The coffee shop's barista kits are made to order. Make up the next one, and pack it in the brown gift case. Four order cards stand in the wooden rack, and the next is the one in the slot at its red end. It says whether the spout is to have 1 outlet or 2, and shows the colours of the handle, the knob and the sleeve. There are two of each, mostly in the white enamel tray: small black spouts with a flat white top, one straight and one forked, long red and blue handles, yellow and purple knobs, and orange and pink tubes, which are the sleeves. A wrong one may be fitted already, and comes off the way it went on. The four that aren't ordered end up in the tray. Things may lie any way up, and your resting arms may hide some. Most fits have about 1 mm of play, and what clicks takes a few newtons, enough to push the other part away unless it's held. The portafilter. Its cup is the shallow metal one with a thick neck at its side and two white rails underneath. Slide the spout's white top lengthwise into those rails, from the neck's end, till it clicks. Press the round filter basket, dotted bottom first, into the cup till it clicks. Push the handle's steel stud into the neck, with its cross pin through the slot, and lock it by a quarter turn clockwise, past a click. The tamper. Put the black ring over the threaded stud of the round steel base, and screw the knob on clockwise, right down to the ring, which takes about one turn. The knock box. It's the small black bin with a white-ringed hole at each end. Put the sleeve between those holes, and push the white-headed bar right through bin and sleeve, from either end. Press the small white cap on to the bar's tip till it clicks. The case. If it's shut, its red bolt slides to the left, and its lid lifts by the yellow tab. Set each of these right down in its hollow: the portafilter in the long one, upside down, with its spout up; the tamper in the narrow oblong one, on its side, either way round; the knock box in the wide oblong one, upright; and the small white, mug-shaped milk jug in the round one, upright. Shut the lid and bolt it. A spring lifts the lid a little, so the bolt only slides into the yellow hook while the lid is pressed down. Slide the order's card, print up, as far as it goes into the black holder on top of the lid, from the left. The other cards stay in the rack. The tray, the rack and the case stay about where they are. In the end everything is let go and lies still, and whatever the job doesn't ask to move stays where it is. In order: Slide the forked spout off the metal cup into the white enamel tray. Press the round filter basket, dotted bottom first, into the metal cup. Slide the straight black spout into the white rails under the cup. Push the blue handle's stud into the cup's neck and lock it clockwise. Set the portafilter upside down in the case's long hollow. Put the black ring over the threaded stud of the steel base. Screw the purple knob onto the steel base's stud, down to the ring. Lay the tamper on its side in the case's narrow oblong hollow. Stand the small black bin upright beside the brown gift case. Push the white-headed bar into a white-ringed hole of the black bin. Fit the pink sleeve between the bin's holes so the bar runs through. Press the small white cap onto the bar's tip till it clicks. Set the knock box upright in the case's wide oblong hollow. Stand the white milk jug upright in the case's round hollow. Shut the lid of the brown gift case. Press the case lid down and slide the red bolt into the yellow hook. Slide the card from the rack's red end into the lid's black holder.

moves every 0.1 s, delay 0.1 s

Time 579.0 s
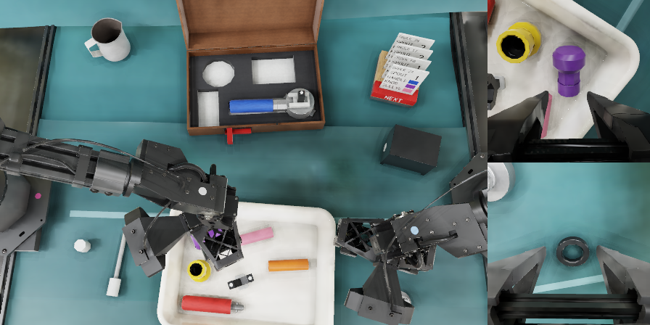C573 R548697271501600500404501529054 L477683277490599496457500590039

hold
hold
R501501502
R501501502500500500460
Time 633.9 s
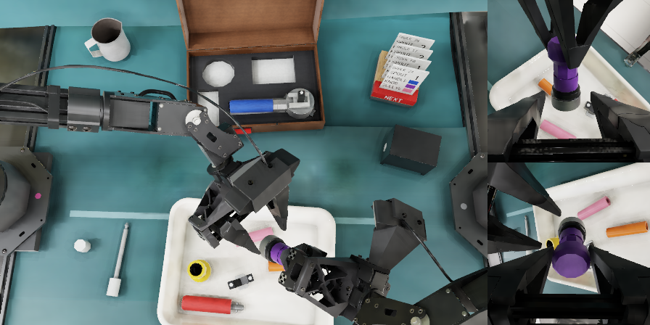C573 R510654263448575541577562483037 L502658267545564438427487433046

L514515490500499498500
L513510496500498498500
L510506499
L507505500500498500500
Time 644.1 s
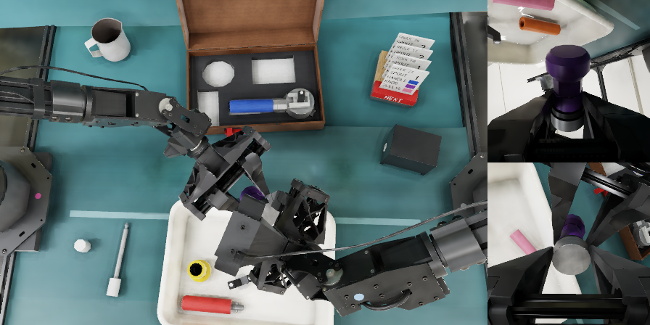C573 R500661282465577553557472578038 L499665283564560451569484570029

R499500500478545532500
R500499500478545532500
R500499499478545532500
R500499500478545532500
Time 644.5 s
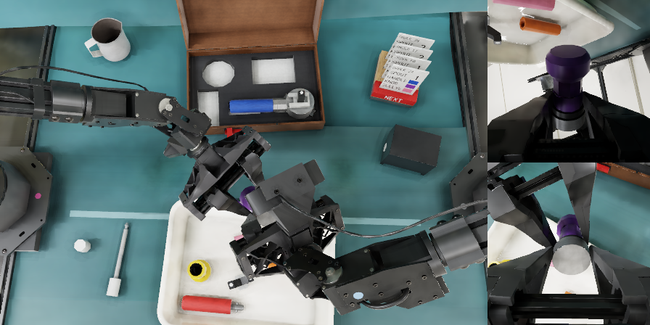C573 R500661281464577553593522530038 L499665283563560451569484570029

R500498500478545532500
R500498501479543531500
R500498500481540529500
R501498501489523517500
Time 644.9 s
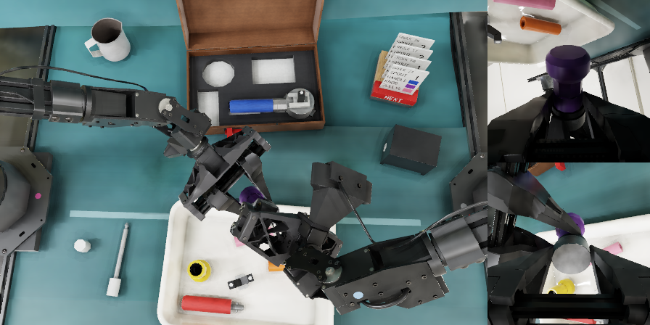C573 R500662281464577553575558467038 L499665283563560451569484570029

R501498501496508506500
R501497501
R501497501
R501498501
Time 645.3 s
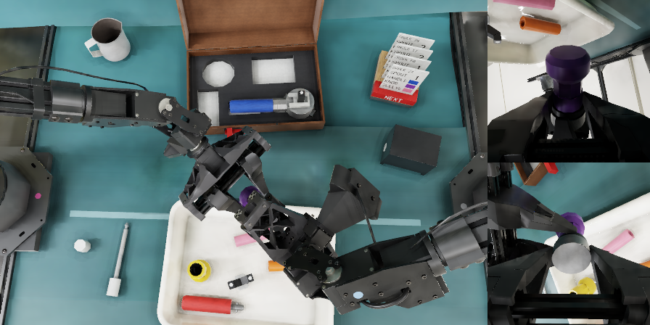C573 R500661281464577553569560460038 L499665283564560451569484571029

R501498501
R501498501
R501497501
R501498501
R501497501
R501497501
R500498500
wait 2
R500498500501500501514
R500498500501500501514
R500501500500500500509
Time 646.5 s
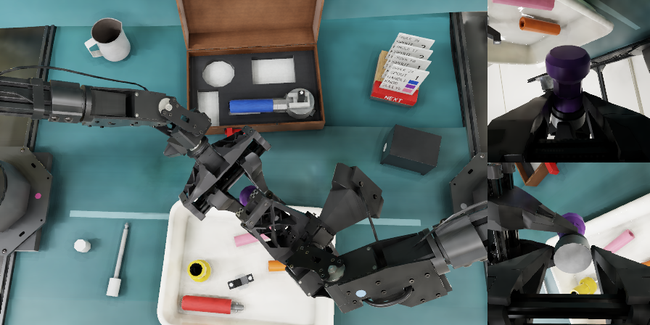C573 R500660282463576553568561459049 L499665283563560452569483570029

R499503500
R499487483499497503500
R498472467497493507500
R506474475499497503500 L513491530502496496490
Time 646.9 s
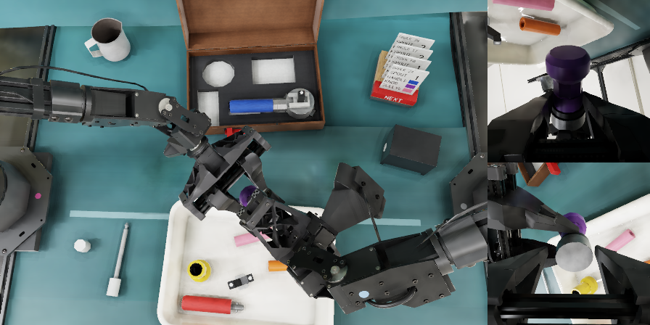C573 R500657278461576552568562461051 L499665283563560452569483570029

R513484491501503497500 L527482559504493493490
R511494502501504496500 L517485571512504496490
R504496502 L499494566520517502490
R499496499 L480506553522524510490
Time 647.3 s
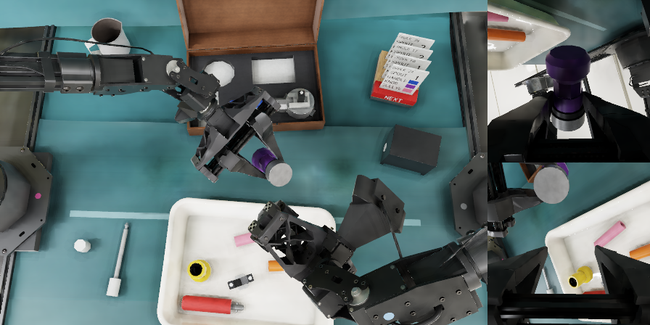C573 R504654276464577553569561460051 L503661304564563456571473564029

R498498500 L472513547522524514490
R498497499 L465525538521522518490
R498497499 L460534533521521522490
R498498500 L459538534524519523490
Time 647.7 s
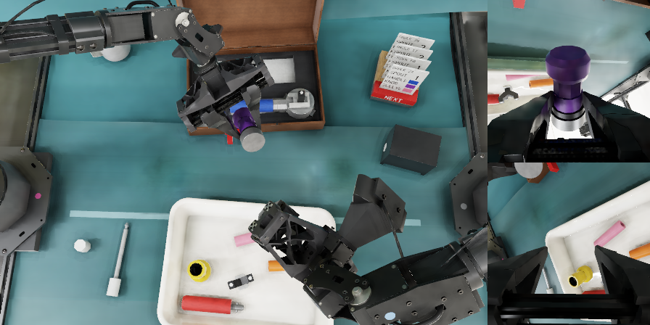C573 R504653276463577553569561460051 L490670318536585461591478535029

L461539539526518522490
L462537543526517521490
L461535543524516521490
L477522533519511512490
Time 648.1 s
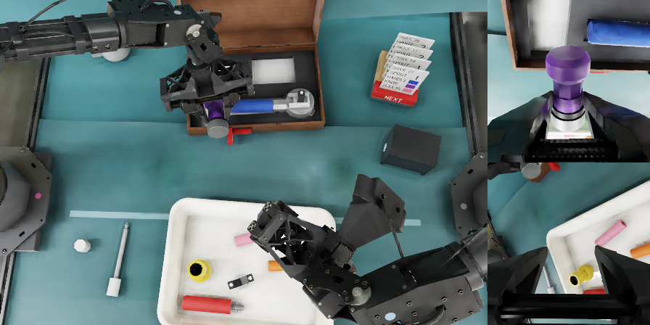C573 R504653276463577553569561460051 L476683332505598483599497511029

L492511523514507504490
L499506512508504501490
L499504505504502501490
L497507500501501502490
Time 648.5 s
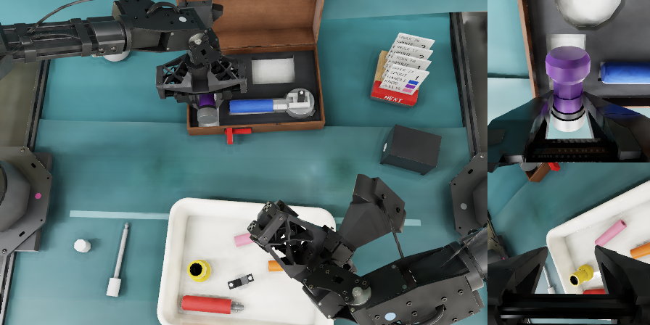C573 R504653276463577553569561460051 L474685338501600494600499506029

L496510498500501503490
L498509499501501502490
L500507500501501500490
L501505500
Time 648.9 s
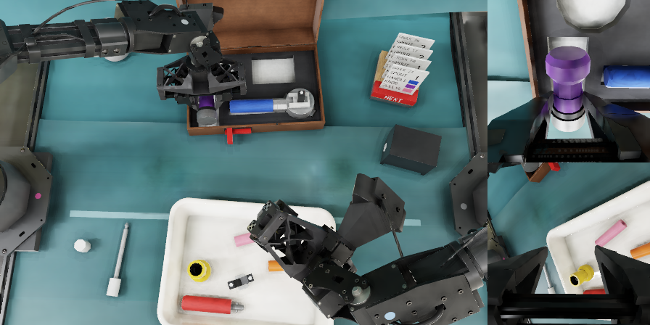C573 R503653276463577553569561460051 L474687338501600494600500506029

L500504500
L499503499
L498503500
L498502500
L498502500
L499502499
hold
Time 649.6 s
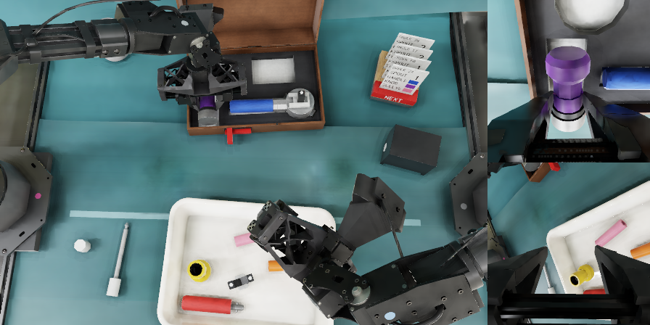C573 R503653276463577553569561460051 L474688338501600494600499506029

hold
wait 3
L499502500
L497504500500500501490
L498505500
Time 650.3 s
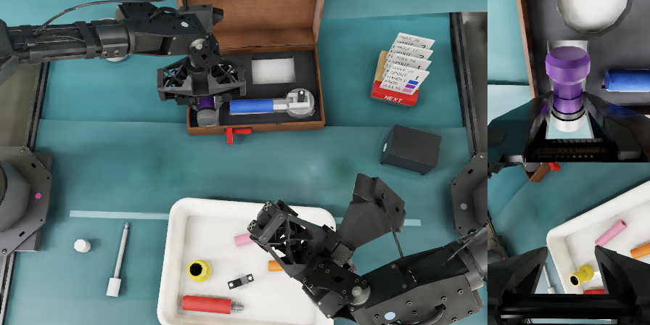C573 R503653276463577553569561460051 L473689338500600494600500506029

L499505499499501500490
L500505500
L500505500
L500505500
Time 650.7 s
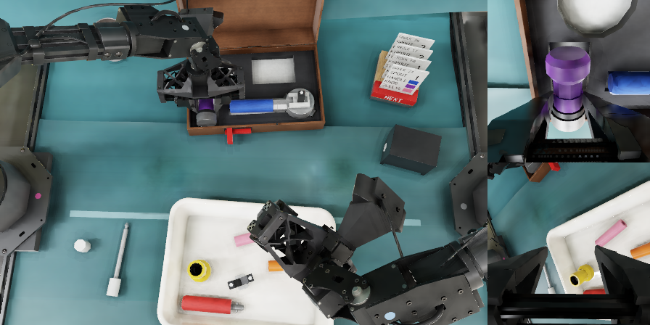C573 R503653276463577553569561460051 L473691338500600494600500505029

L501504500
L501503500
L501501500
hold
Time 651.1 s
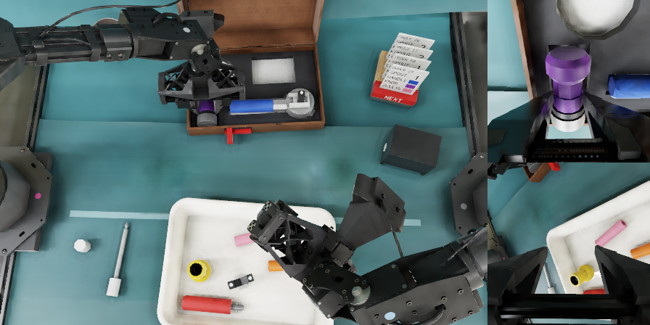C573 R503653276463577553569561460051 L473692338500600494600500505029

hold
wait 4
R494494519500506501518 L500502499
R488487539499511503518 L499505498
R486482555499514503511 L500504498
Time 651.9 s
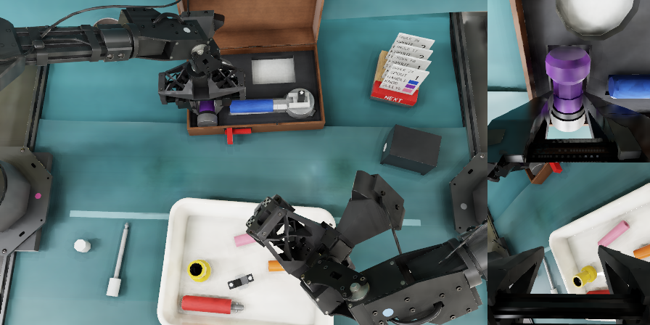C573 R502651281465576554565562456067 L473692338501600494600500505029

R487480560500513503500 L500504500501500500490
R491479559501512502500 L500502500
R494479557501511501500 L499502500
R498477557501511501500 L499501499500500501515
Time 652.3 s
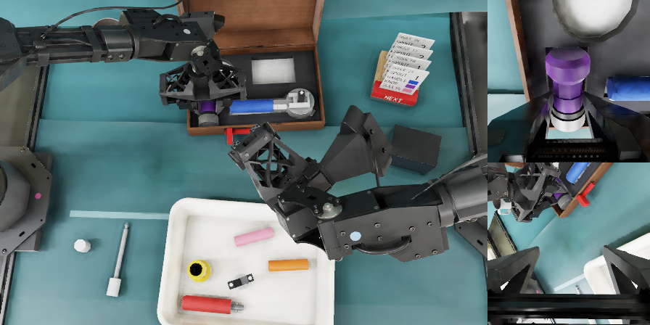C573 R498643302471575560556564447069 L474693338501600494600499505029

R500478558501512501500 L499501499500500501515
R501486537501507499500 L499501499500500501513
R501492516501501498500
R511508520501503494500 L504489502501500498500
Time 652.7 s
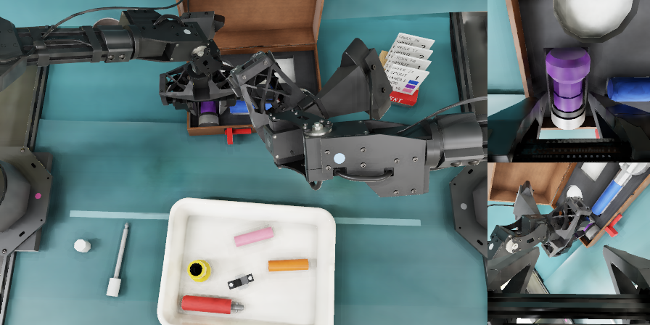C573 R499637318478574563550564442069 L473693338501600494600499505042

R521519536501508492500 L509476506503499494500
R537529551501512487500 L510465507503499494500
R546535555500513483500 L508456507502500495500
R553536550499512481500 L501465503500500499500
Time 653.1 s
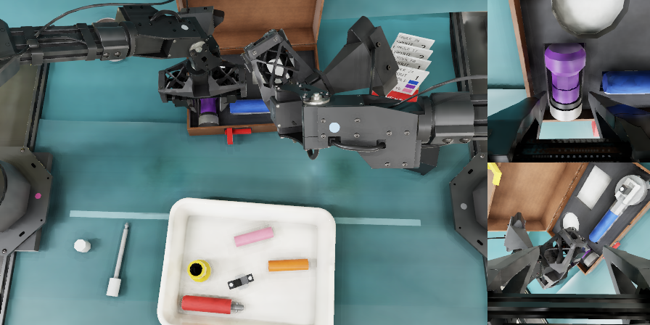C573 R509643332494576565550559437069 L474687338503600495600498505042

R556536546498511481500 L495476500499500502500
R560535541497511481500 L497484501
R563534537496512481500 L502487503
R546524521497507484500 L504488505
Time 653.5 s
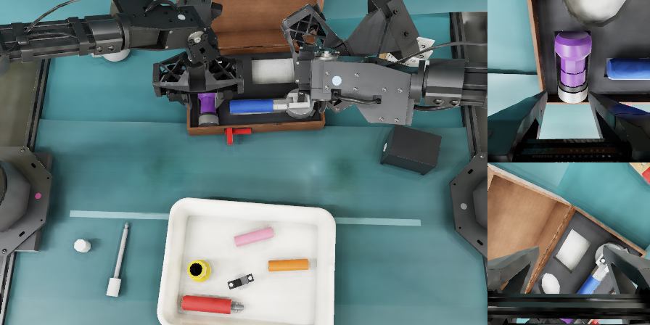C573 R529654347520576562552545427069 L472683337498600493600502504042

R528516507497502488500 L505488504502499497500
R512510498498498492500 L504489505501499497500
R505507497499499496500 L504489504501500497500
R514513497498502495500 L504491503
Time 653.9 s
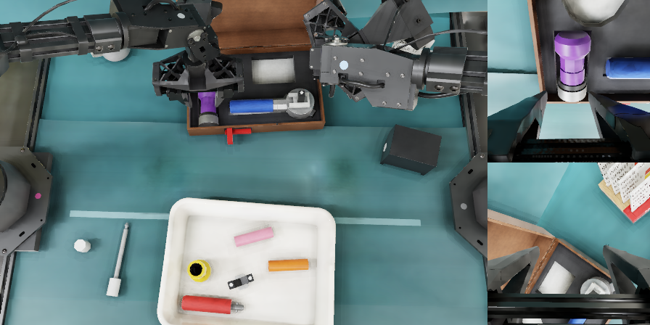C573 R536657350527576559554539425069 L473682337499600493600501505042

R525519497496504493500 L503494502
R536529487491511494500 L501497502
R543535478488518497500 L500498501
R545536469486522498500
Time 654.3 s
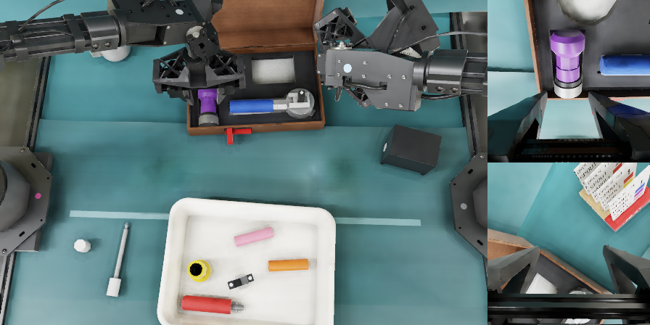C573 R545665346538579549547529417069 L473681337501600494600500505042

R545534464486524498500
R533527463487522500500
R521520464489520501500
R519513475492516500500
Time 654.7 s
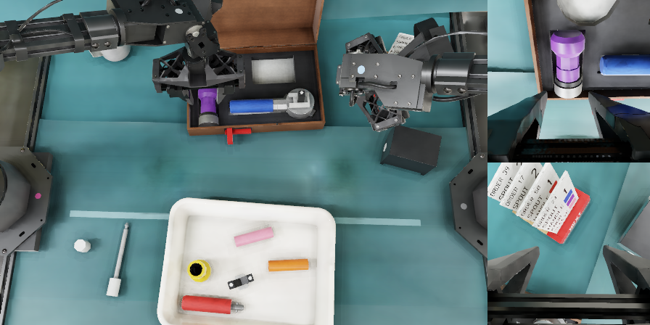C573 R556674335547585526524516404069 L473680338501600494600499505042

R523509485494514499500
R525510477493523500500
R524513463491532501500
R515512455490534501500
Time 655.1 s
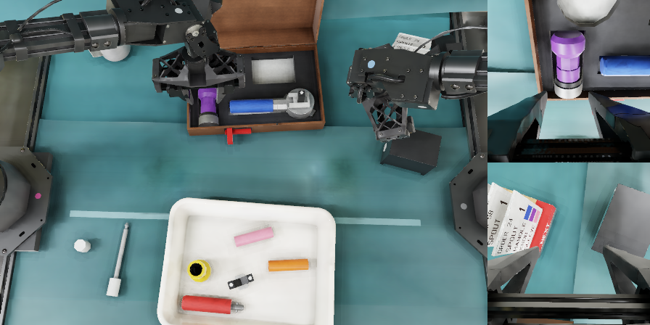C573 R562678327549587506498508400069 L473680338501600494600499505042

R505509454490531501500
R502505469494520500500
R503503482496509499500
R505502491498503499500
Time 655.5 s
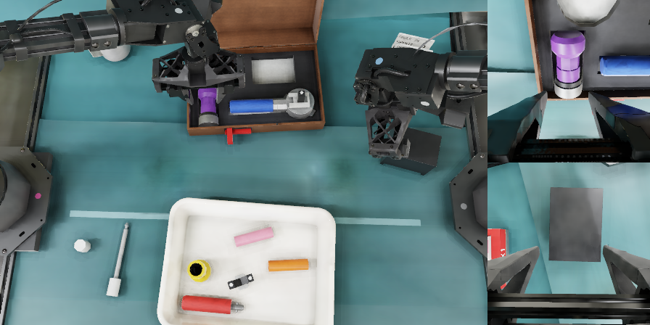C573 R562679318547587488473501404069 L473680338501600494600499505042

R505501493
R505501494
R504502495
R503502496
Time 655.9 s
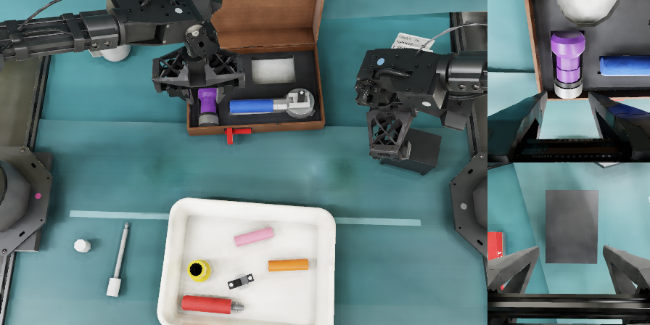C573 R563680317547587487472501404069 L473680338501600494600499505042

R502501497
R501500498
hold
hold
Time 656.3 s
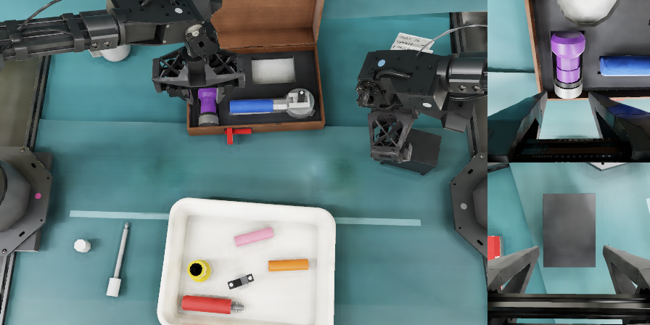C573 R564680316548587486471500404069 L473680338501600494600499505042

hold
R512506496498501496500
R524513492496501492500
R523521493498501495500
R516528497499500499500
R509527499500500502500
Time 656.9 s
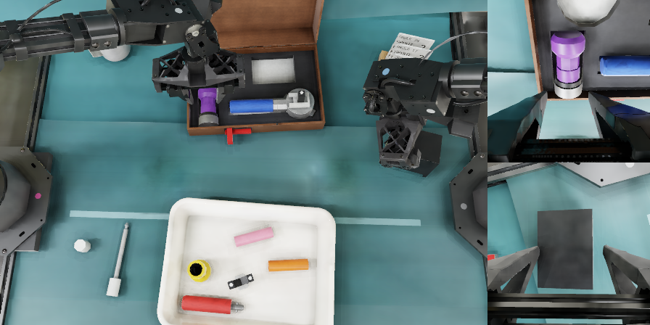C573 R570685314551584484471500404069 L473680338501600494600499505042

R504522501501500503500
R501515502501500503500
R499511502501499502500
R500507502
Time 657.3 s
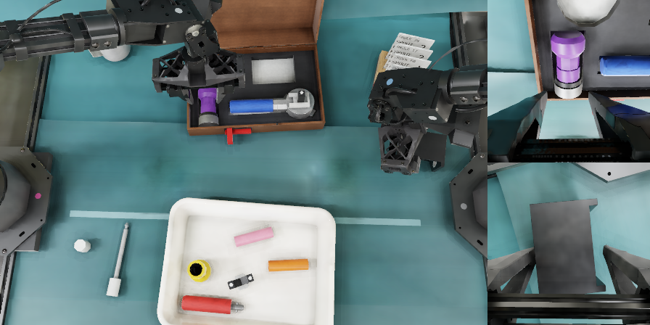C573 R570690314547587486471500404069 L473680338501600494600499505042

R501505501
R502503501
R502503500
R501502501499500499460
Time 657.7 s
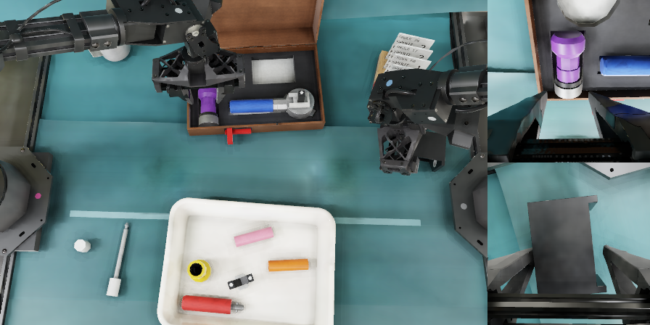C573 R570691314547587486471500404069 L473680338501600494600499505042

R501502500500500500460
R500501500500500500460
R500501501500500500460
R500500501500500500460
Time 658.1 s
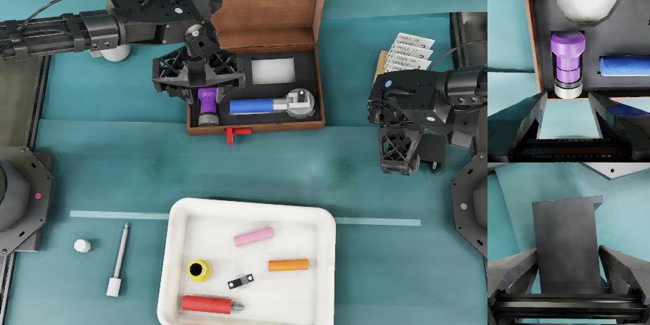C573 R570691314548587486471500404059 L473680338501600494600499505042

hold
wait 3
L503500482502505502527
L506501464503511504527
L499500468514515510514
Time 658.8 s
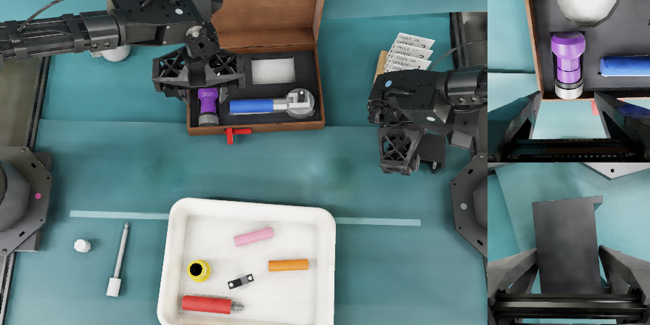C573 R570691314548587486471500404059 L474680335499600496600501501067

L487499482525516516500
L484491499533515516500
L488484507537515514500
L497478507538516509500
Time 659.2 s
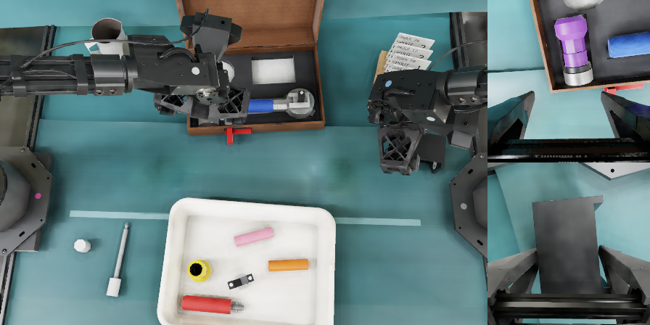C573 R570691314548587486471500404059 L471677332485594532597520487069

L503477505539517507500
L511477502539517503500
L515479501538518501500
L523479494538520498500
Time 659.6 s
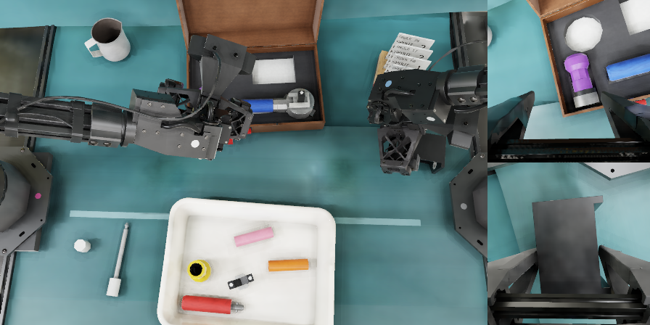C573 R570691314548587486471500404059 L475667334493568573593530481069

L529480487537522495500
L535481473533526492500
L539482462530529490500
L540484450527531488500
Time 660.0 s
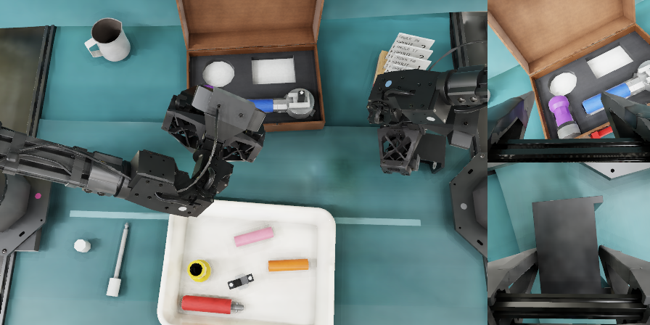C573 R570691314548587486471500404059 L487657328523533591590528467069

L540486442524533488500
L535483452520529487500
L531480465516524486500
R493488504502501505490 L518489483510514491500
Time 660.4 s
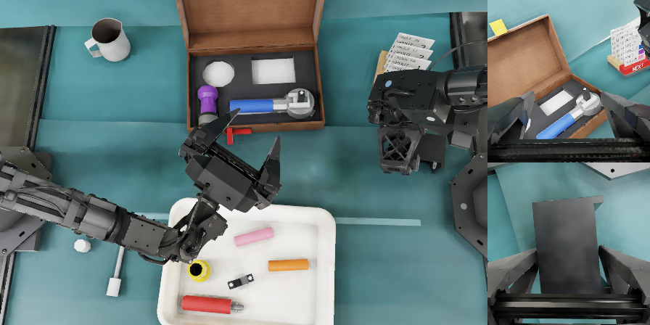C573 R570691314548587486471500404059 L501648312557504582580521444069

R486476508505501510490 L507501492505507498500
R505458507505504510490 L500508496503503501500
R526446504504507507490 L499510498
R533447514500508503490 L499510498
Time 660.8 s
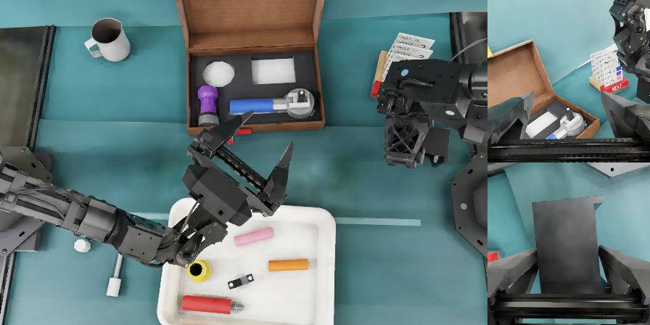C573 R572680316539591488467502406059 L503646310561498579578519440069

R530454524496508500490 L498510499502500503500
R508461526485499504490 L499508499
R489464524475490509490 L499505499
R472468524473485517490 L499503499
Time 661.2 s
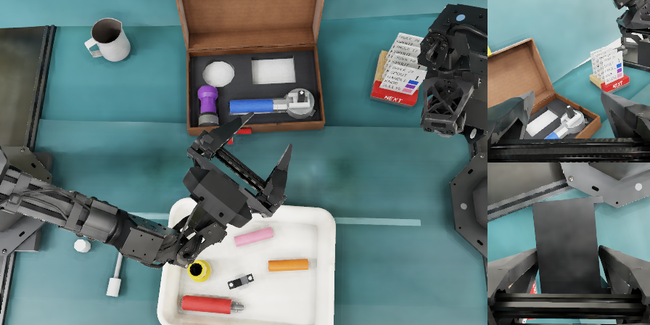C573 R578667324536589473468484406059 L503648310561499579577522440069

R465470527474486523490
R464470528477486528490
R467470528480485531490
R465472518483482533490
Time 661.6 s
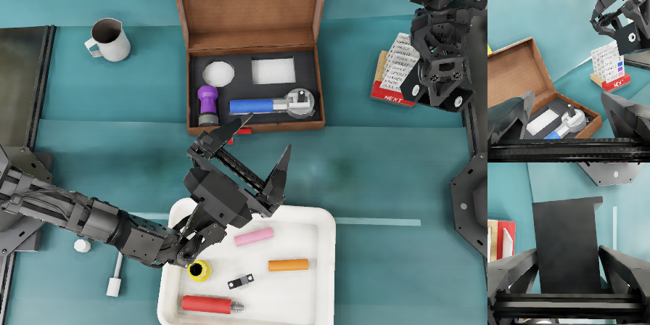C573 R567658333516585450498450414059 L502648310561499579577522441069

R463476508485479533490
R455482491487478534490
R449485478488478535490
R441489471490480536490
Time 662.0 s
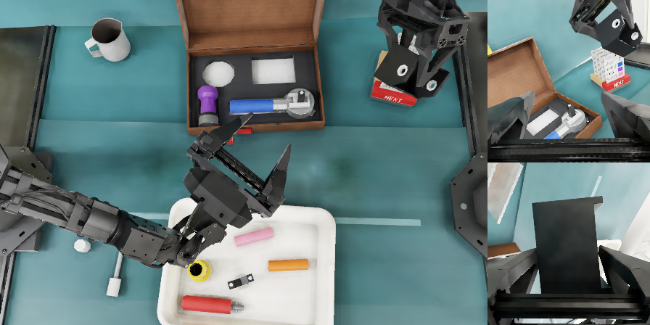C573 R554653332497577436541443429059 L502648310561499579577522441069

R436490468492483537490
R433489466494487539490
R432487465495489540490
R433485462494491540490
